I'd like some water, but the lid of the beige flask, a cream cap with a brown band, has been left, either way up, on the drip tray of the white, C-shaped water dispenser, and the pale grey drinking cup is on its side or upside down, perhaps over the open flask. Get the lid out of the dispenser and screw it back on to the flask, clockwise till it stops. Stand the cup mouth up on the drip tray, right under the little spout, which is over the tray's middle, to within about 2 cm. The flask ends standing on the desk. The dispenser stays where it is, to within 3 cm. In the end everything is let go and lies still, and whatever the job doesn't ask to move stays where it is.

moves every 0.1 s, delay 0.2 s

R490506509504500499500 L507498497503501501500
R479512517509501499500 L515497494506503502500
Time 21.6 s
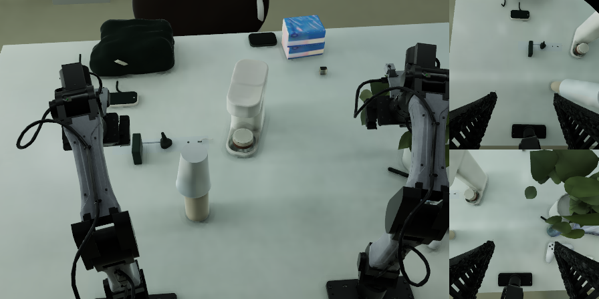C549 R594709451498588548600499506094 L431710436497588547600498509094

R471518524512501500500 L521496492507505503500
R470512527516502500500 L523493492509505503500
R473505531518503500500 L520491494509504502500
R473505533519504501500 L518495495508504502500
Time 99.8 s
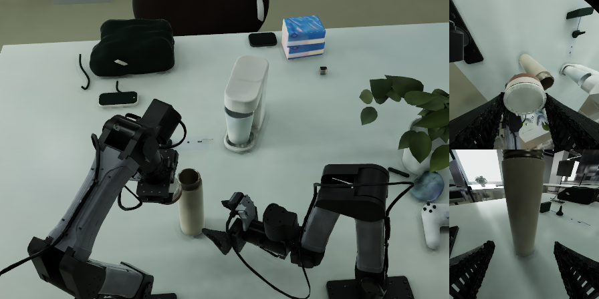C549 R492760419414516548549501587094 L470719409517595527509472595064

R499498502
R499498502
R499498502
R499499502
R499498502
R499498502
R499499502
R499499502
R488506505499499498500
R476514509497498496500
R469518513497498495500
R471524515497498493500
R477525514497498492500
R480523512498498492500
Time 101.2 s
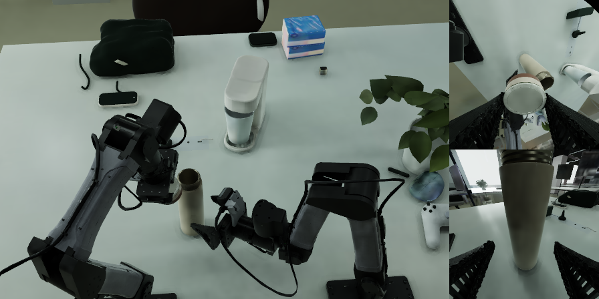C549 R484759422413513548549502587094 L470719409517595527509472595064

R483522509498498492500
R485523508498498492500
R491523505498498492500
R496521503498498493500
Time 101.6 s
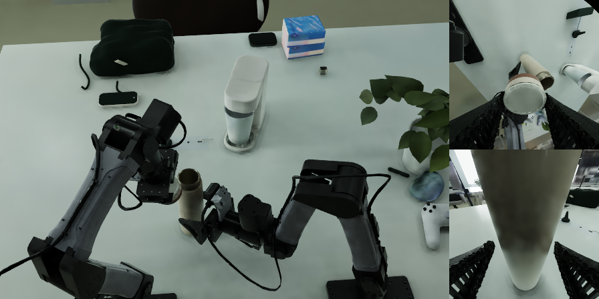C549 R477760426414514548549501587094 L470719409517595527509472595064

R501512501499499495500
R502502501500500498500
R502502501500500498460
R502502501500500498460
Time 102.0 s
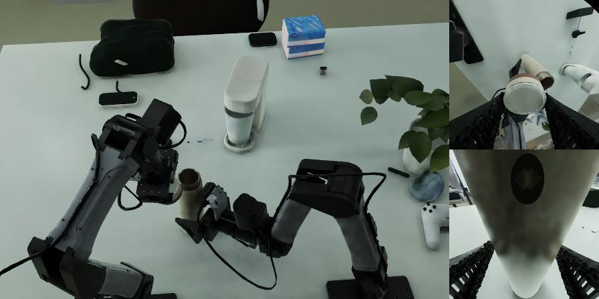C549 R475761427414515548549501587094 L470719409517595527509472595064

R502502500500500498460
R502502500500500498460
R502502500500499498460
R502503500500499498460
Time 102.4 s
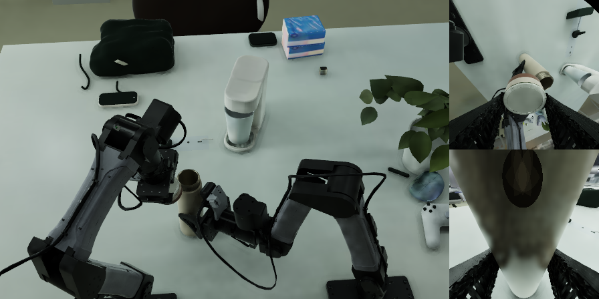C549 R475761427414515549549501587064 L470719409517595527509472595064

R498506495506500494490
R495510491512500491490
R496510494512501491490
R494511491515501489490
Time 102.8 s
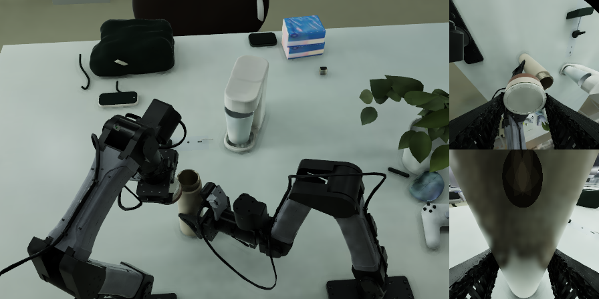C549 R475761426414515549549497587064 L470719409517595527509472595064

R494512491515501489490
R495512492513501489490
R496513492512500489490
R497514493511500489490
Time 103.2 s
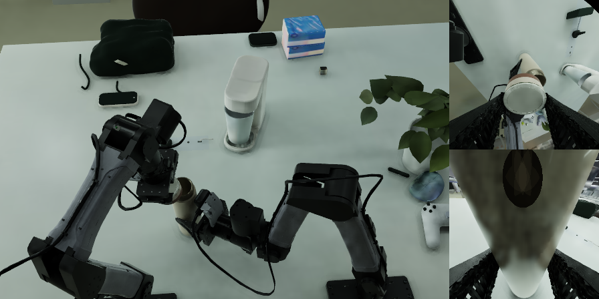C549 R473760423415512551549482585064 L470719409517595527509472595064

R497514493511501489490
R498515496508501491490
R500515498505501493490
R502511500501501495490
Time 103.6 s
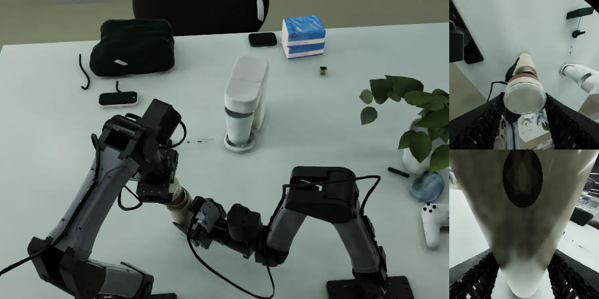C549 R472760421415512552547472584064 L470719409517595527509472595064

R503508501499501496490
R503509501499501496490
R503509501499501496490
R503508501499501496490
R503509501499501496490
R503509501499501496490
R503509501499501496490
R503509501499501496490
R503509501499501496490
R503509501499501496490
R503508501499501496490
R503508501499501496490
R503508501499501496490
R503508501499501496490
R502508501500500498490 L498505501501498502500
R500508500500500500490 L497511503503495504500
R500507500 L498516504504495504500
R500508499 L499515507505495503500
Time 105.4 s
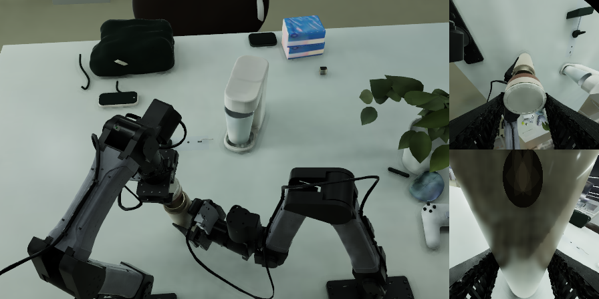C549 R472760421416512552547470583064 L470720408516595526510472596064

R500507500 L501508513507495501500
R500507500 L504505518508496500500
R500507500 L505505520509497499500
R500507500 L507504521509497498500
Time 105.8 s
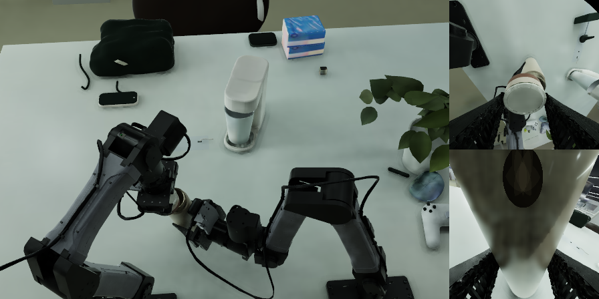C549 R472760421416512552547470583064 L468724405511597523509476597064

R500507500 L508501522510498497500
R500507500 L509501524509498497500
R500507499 L513500523508500495500
R499507498 L516499522507502494500
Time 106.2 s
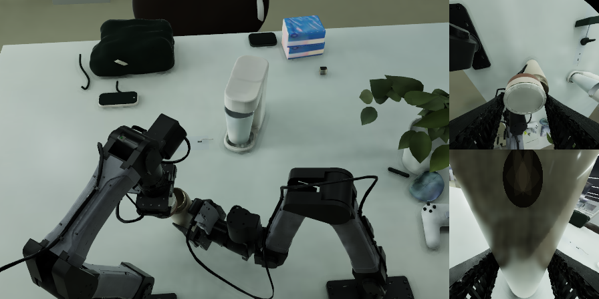C549 R472760421416510553548470582064 L467726405510597523509476597064

R499507498 L517498521507503494500
R499507498 L517498521507503494500
R499507498 L516498521507502494500
R499507498 L516498522508501494500
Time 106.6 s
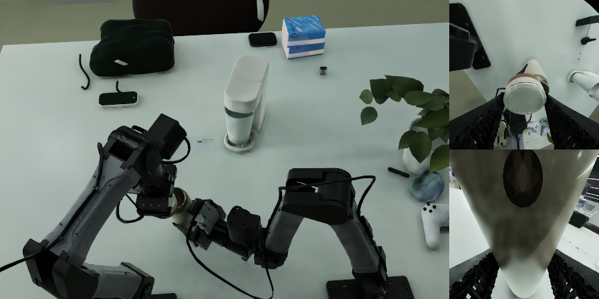C549 R472760422416510553549470582064 L467726404510597523509476597064

R499507498 L515498522508501494500
R500507498 L515498522508501494500
R499507498 L515498522508501494500
R499507498 L515498522507501494500
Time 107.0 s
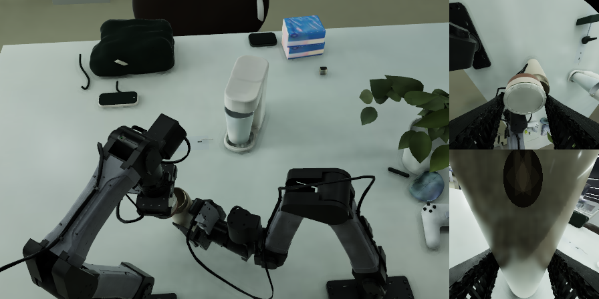C549 R472760422416509553549470582064 L467726404510597523509476597064

R500507498 L515498522508501494500
R500507498499499497490 L515498522508501495500
R500507498499499497490 L515498522508501495500
R500507498499499497490 L515498522508501495500
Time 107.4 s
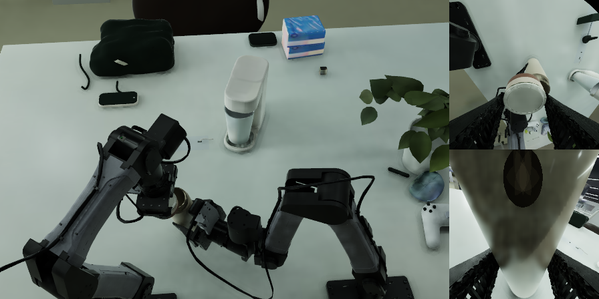C549 R472760422416509553549470582064 L468726404511597522510477597064

R500507498499499497490 L514498522508501495500
R500507498499499497490 L514498522508501495500
R500500500500500500490 L500500500500500500500
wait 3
L502500503
L504499505501500499500
L506498508502500498500
L507496510503500498500
L509495512504500497500
L510495513505500497500
L510495513505500496500
L509495513505500496500
L509495513505500497500
L509494513505500496500
L509495513505500496500
L509495513505500496500
L509494513505500496500
L509494513505500497500
L509495513505500497500
L509495513505500497500
L509495513505500497500
L509495513505500496500
L509495513505500496500
L509495513505500496500
L509495513505500496500
L509495513505500496500
L509495513505500496500
L509495513505500496500
L508495512505500496500
L507495511505500497500
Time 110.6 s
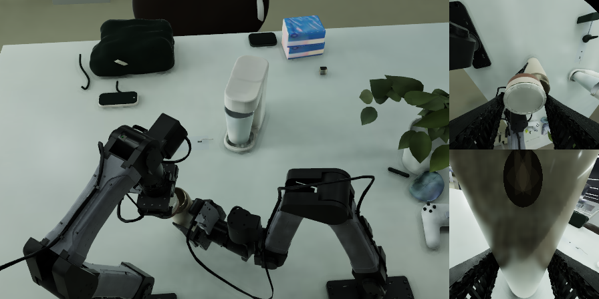C549 R472760422416509553549470582064 L468725405511597522510477597064

L506496510505500497500
L506496509505500497500
L505496509504500497500
L505496509504500497500
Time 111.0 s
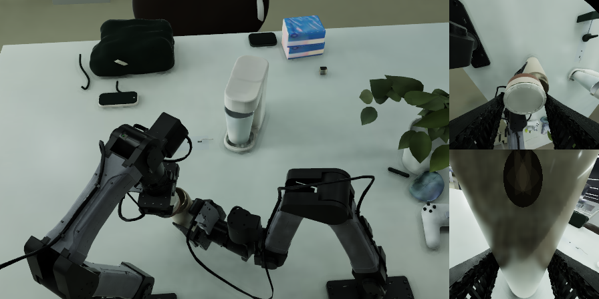C549 R472760422416509553549470582064 L469725405512597522510477597064

L505496509504500498500
L506496508505500498500
L505496508505500498500
L504496508505499498500
L504496509504500498500
L504496509504500498500
L504496509505499498500
L504496508505500498500
L504496508505499498500
L504497508504499498500
L504497508504499498500
L504497508504500498500
L504496508505500498500
L508494513506499496500
L511493516508499495500
L513492519509499494500
L514491519509500494500
L511495515508499495500
L508498512507499496500
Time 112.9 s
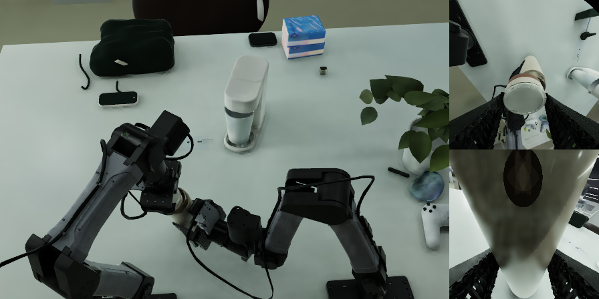C549 R472760422416509553549470582064 L470725407513596524510474596064

L505502508506499497500
L504503507505499497500
L503502506505499497500
L502502504503499498500
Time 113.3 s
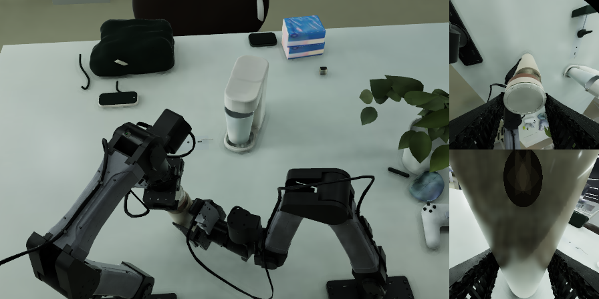C549 R472760422416509553549470582064 L472725409515595527510472595064

L502502504503499498500
L502502504503499498500
L501501503502499499500
L500500502500499500500
L500500502
L500500503
L500499503
L501499502
L501499502
L501499502
L500499502
L501499502
L501499502
L501499502
L500499503
L500499502
L501499502
L501503505
L500507509502499499500
L500510508504499498500
L500513507505499497500
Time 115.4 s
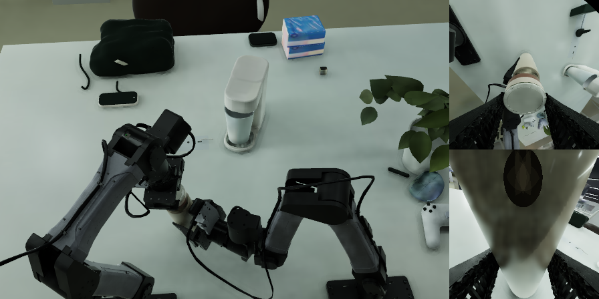C549 R472760422416509553549470582064 L472725409515595527509471595064

L501514505504500498500
L501509504505500498500
L501508504504500499500
L501508504
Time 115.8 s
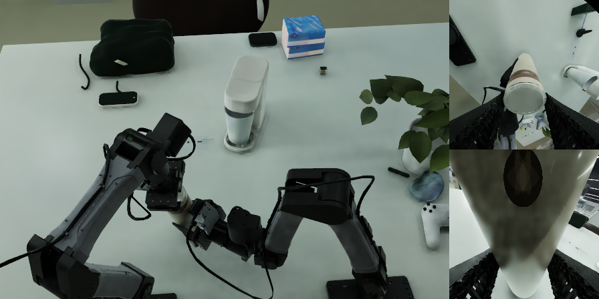C549 R472760421416509553549470582064 L472729411517594529508469595064

L500510504
L500512504
L501513504
L501512504
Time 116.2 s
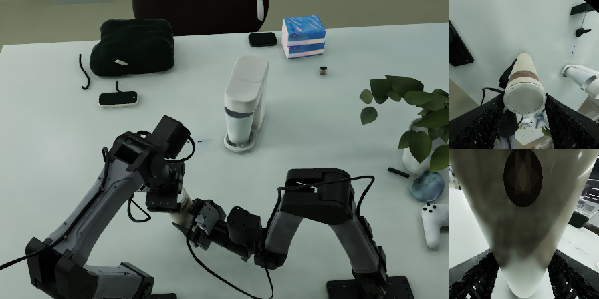C549 R472760422416509553549470582064 L473730411517594531508468594064

L500509503
L499509503
L500509503
L500509503
L500509503
L499509503
L499509503
L499509502
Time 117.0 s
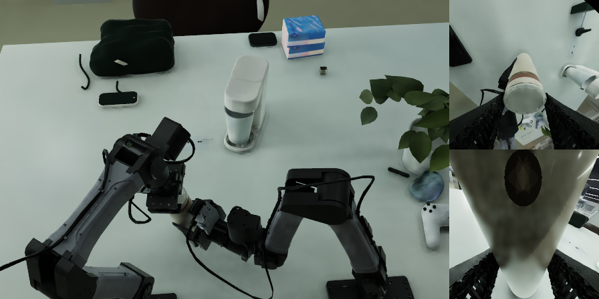C549 R472760422416509554549470582064 L473730412518593531507467594064

L499508502
L499508501
L499508501
L499508502
L499508502
L499508502
L499508502
L499508502
L499508502
L499508502
L500510503500507504500
L501513504502514506500
L502513503502515507500
L502513503502520509500
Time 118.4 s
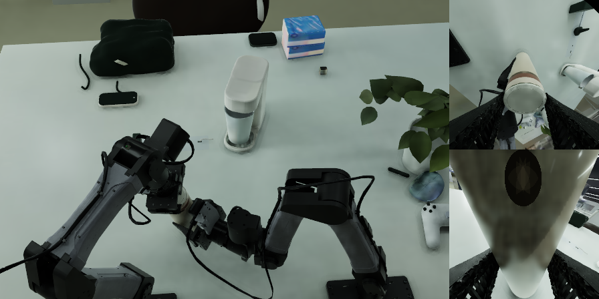C549 R472760422416509554549470582064 L473730412519593533510465593064

L501513503503525510500
L501513503504529512500
L501513502504531513500
L502513502504533513500
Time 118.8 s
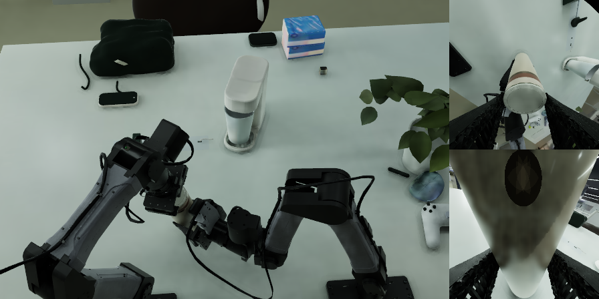C549 R472760422417509554550469581064 L473731412519592533527463589064

L501513503505533514500
L501513503505534514500
L501513503505534514500
L501513503505534514500
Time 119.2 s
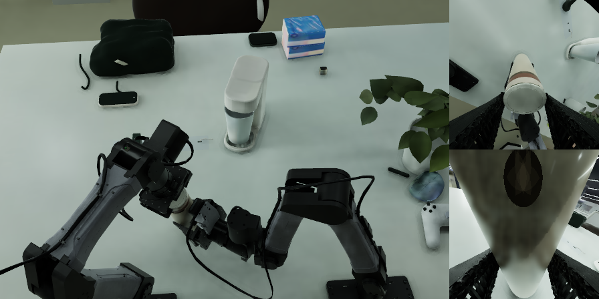C549 R472760422417509555550469581064 L473731411519593533552462577064

L501513503505533514500
L501511503505531512500
L501509502504530512500
L501507502504530511500
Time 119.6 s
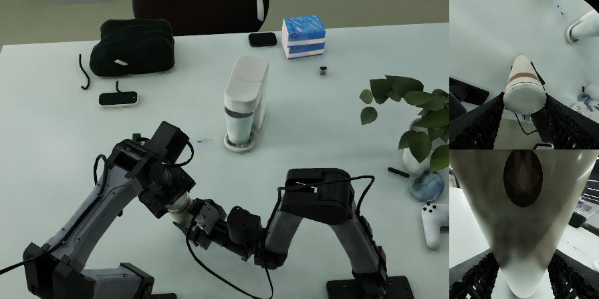C549 R472760422417509555550468581064 L473732412518593533575466557064

L501507501505531512500
L500507501505533512500
L500507501505533513500
L500507501505534513500
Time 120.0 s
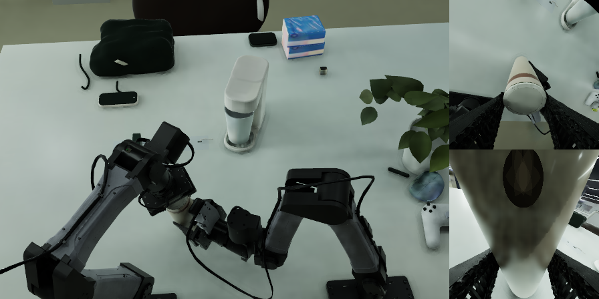C549 R472760422417509555550469581064 L473733412518593533589471536064

L501507500505534513500
L500507501505534513500
L500500500500500500500
L500500500500500500500
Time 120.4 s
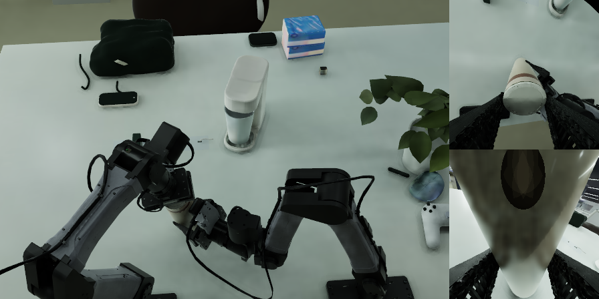C549 R472760422417509555550470581064 L472733412517593533597478511064

L500500500499496498500
L500500500499497499500
hold
L501503500501504501500
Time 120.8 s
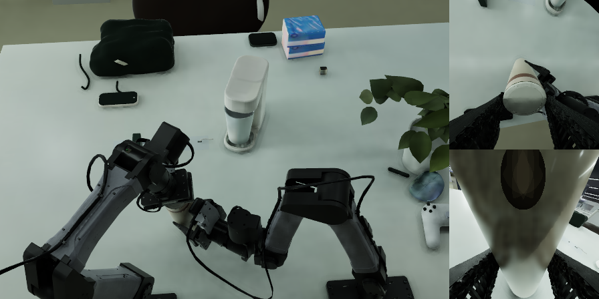C549 R472760422416509554550470582064 L472733412517593533598479507064

L501506502502510504500
L501507502502512504500
L501507502503518507500
L500507502504523509500
L501507502505528510500
L500507502505530511500
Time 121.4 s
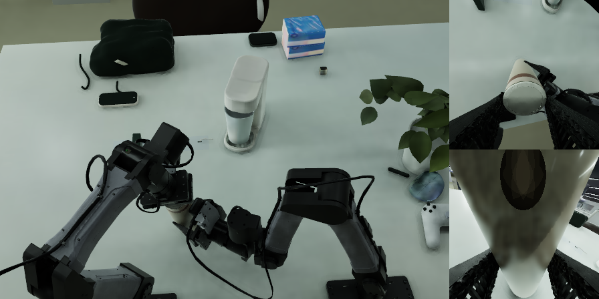C549 R472760422416509554550470582064 L472733412517592534598482499064

L501507501505531512500
L501507501505531512500
L500507501505532512500
L500507501505533512500
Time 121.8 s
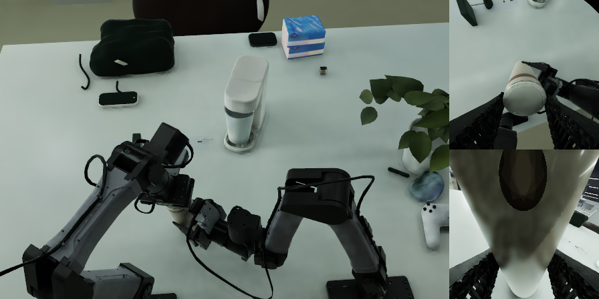C549 R472760422416509554550471582064 L472733412517592535596492473064

L500500500500500500500
L500500500500500500500
L501500500499496498500
L500500500499497499500
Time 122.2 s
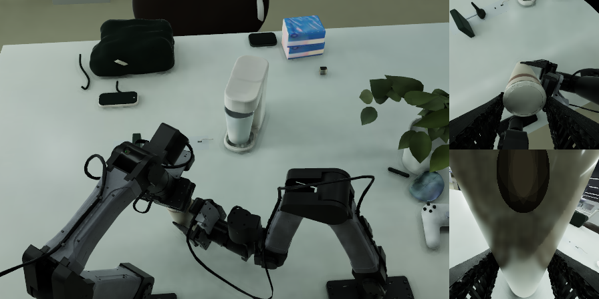C549 R472760422416509554550471582064 L472733412517592535593496463064

L500502500497497500500
L501504501494497501500
L501505501492497502500
L501507501491497503500
L501507501494505505500
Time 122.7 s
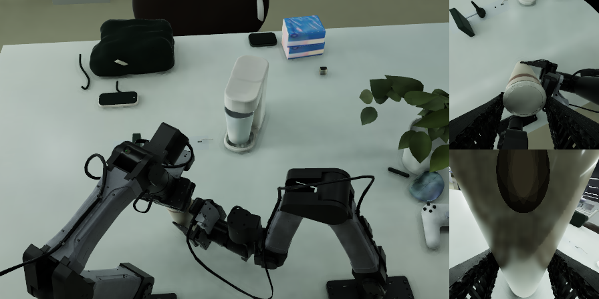C549 R472760422416509554550471582064 L472733412517593534593496463064

L500507500497512506500
L500507500498519508500
L500507500500526510500
L500507499500530511500
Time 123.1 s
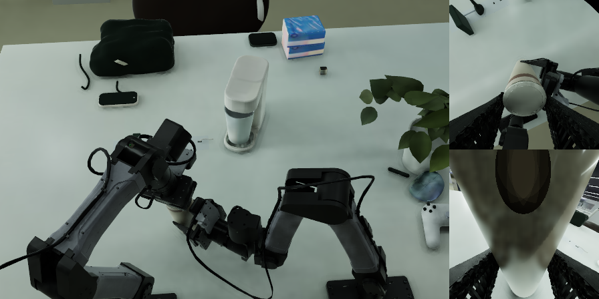C549 R472760422416509554550472582064 L472733412515594531592498461064

L500507499501532511500
L500507499501533512500
L500507499502533512500
L500507500502533512500
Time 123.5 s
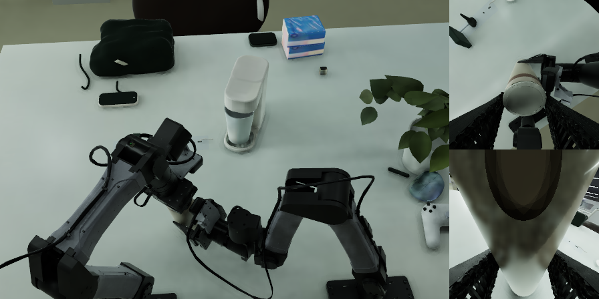C549 R472760422417509555550471581064 L473733412516594530579506440064

L500506500503534512500
L499506501502528510500
R499500498 L500506501501523508500
R499500498 L500506501501518507500
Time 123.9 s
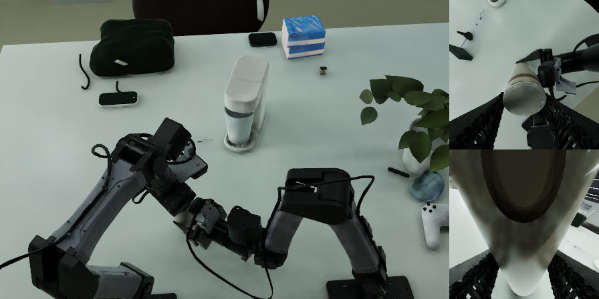C549 R472760423417509555551470581064 L472733412515594529566512426064

R499500498 L500506501500514506500
R499500498 L500506501500512505500
L500506501500512505500
L500506501500511505500
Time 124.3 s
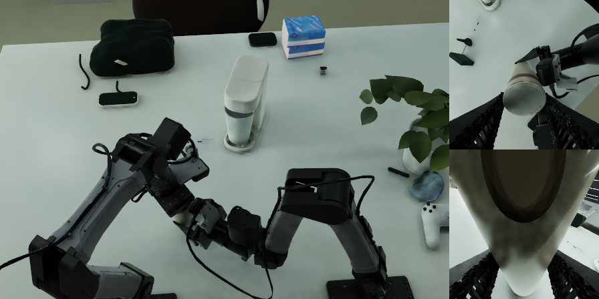C549 R472760422417509555550469581064 L472733412515594529562514422064

L500506501500511505500
L500506501500511505500
L500506501500511505500
L500506501500511505500
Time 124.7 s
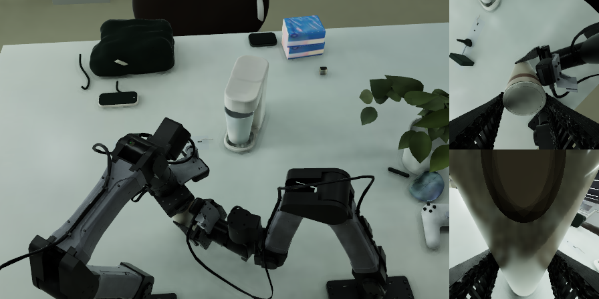C549 R472760422417509555550469581064 L472733412515594529561514422064

L500506501500511505500
L500506501500510505500
L500506501501518507500
L500506501502525509500
L500506501503531511500
L501506501504535512500
L501506502505537512500
L501506502505540513500
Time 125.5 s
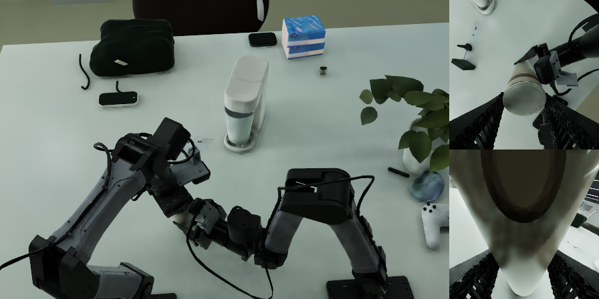C549 R472760422417509555550469581064 L472733412515595529553517417064

L501506502506544514500
R498500498 L501506501507548516500
R497500497499497501490 L500506499506543515500
R497500496498496501490 L500506499504537513500
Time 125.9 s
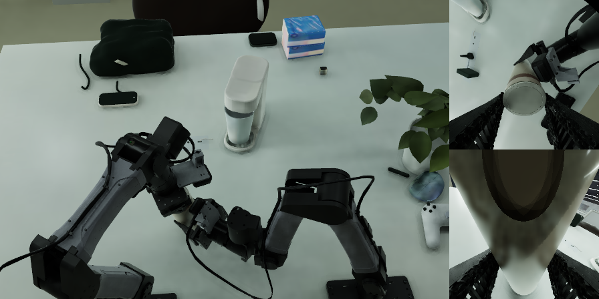C549 R473760423419509557552468579064 L472733413516594529538521410064

R496500495498496501490 L500506498503532512500
R496499495498496501490 L499506498503530511500
R496499495498495501490 L499506498503529511500
R496499495498495501490 L499506497503528511500
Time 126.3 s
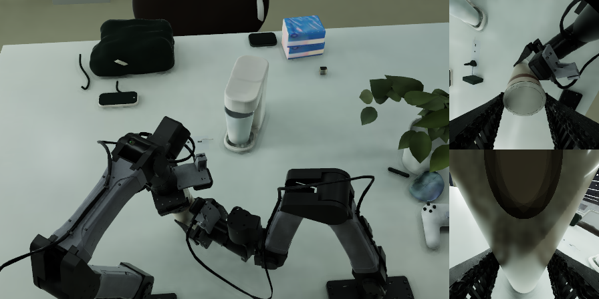C549 R473760424419509558553468579064 L472733413516594530531524408064

R495499495498495502490 L499506497502528511500
R495499494498495502490 L499506497502528511500
R495499494498495502490 L499506497502528511500
R495499494498495501490 L499506497502527511500
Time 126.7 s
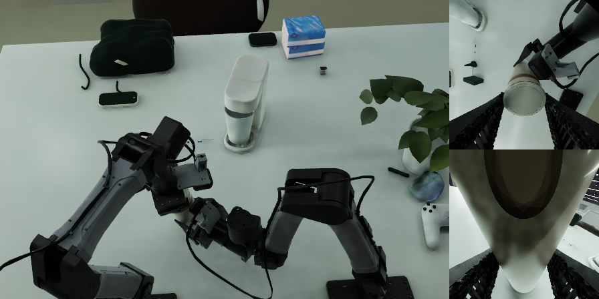C549 R473760424419509558553468579064 L472733413516594530530524408064

R495499494498495501490 L499506497502527510500
R495499494498495501490 L499506497502527510500
R495499494498495502490 L499506497502527510500
R495499494498495502490 L500507498503532512500
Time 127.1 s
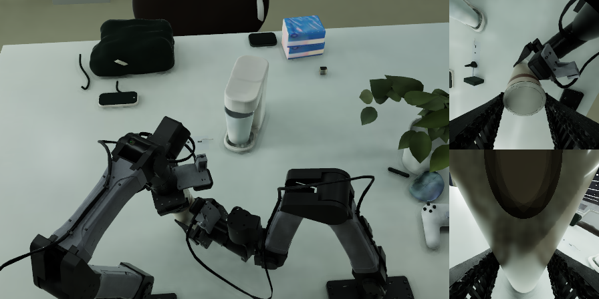C549 R473760424419509558553468578064 L472733413516594530529524407064

R495499495498495502490 L500508498504537514500
R496499494498495501490 L500508498505544515500
R495499494498495502490 L500508498506548517500
R495499494498495502490 L499508497505543515500
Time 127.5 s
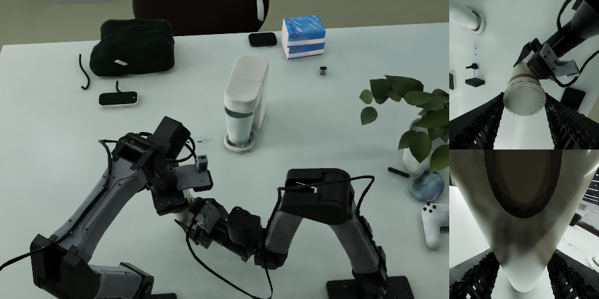C549 R473760424419509559553468578064 L472733413516594530524526406064

R495499493498495502490 L499508497504537513500
R494499493498494502490 L499508497503532512500
R494499493498494502490 L499508497502530512500
R494499493498494502490 L499508497502528511500
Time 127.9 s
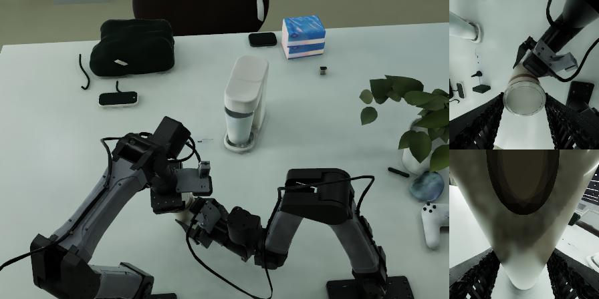C549 R474761424420509559554467578064 L472733414516594530509529405064

R494499493498494502490 L499508496502527511500
R494499493498494502490 L499508496502527511500
R494499493498494502490 L499508496502526510500
R494499493498494502490 L499508496501525510500
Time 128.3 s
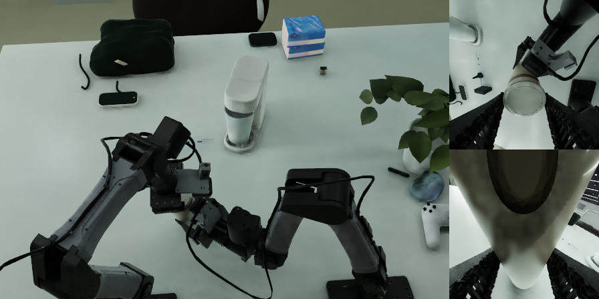C549 R474761424420509559554467578064 L472733414516594530506530405064

R495498493498495502490 L500508496501525510500
R495498493498495502490 L500508496501525510500
R495498493498495502490 L500508496501525510500
R495498493498495502490 L500508496501524510500
